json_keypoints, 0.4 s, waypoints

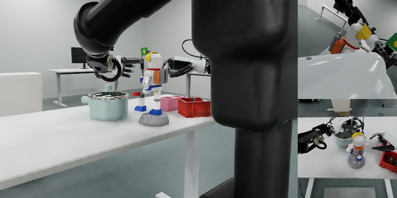R 400 -107 192, -14 98 -11, 85 17 49, 44, tips -68 127 182, -65 184 195, -65 125 142, -84 131 131, -103 137 119. L 502 -58 234, -19 -96 22, 97 -22 -9, 9, tips 38 119 194, 42 164 208, 46 124 155, 66 127 146, 87 134 139. Camera -271 556 254, 75 -64 -18, -65 -76 0
{"right": {"points": [416.3, -225.5, 204.9, 372.8, -112.9, 175.8, 427.2, -101.8, 207.3], "thumb": [-67.8, 127.3, 181.9], "index": [-65.3, 183.8, 195.0], "middle": [-65.3, 125.0, 142.5], "ring": [-83.8, 131.0, 130.5], "little": [-102.5, 137.3, 119.5]}, "left": {"points": [525.6, 56.4, 207.0, 516.6, -61.5, 232.4, 488.1, -55.1, 235.2], "thumb": [38.5, 119.4, 194.0], "index": [41.8, 163.8, 208.1], "middle": [45.5, 124.3, 154.7], "ring": [66.3, 127.3, 145.7], "little": [86.9, 134.1, 139.3]}}

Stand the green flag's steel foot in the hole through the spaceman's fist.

{"right": {"points": [416.3, -225.5, 204.9, 370.4, -113.4, 174.4, 429.7, -101.3, 208.6], "thumb": [-67.7, 127.6, 181.8], "index": [-65.5, 182.9, 195.1]}, "left": {"points": [525.0, 56.2, 204.1, 511.5, -60.7, 229.7, 492.1, -56.3, 231.7], "thumb": [38.4, 118.7, 194.1], "index": [41.8, 164.0, 208.1], "middle": [45.5, 124.3, 154.6]}}
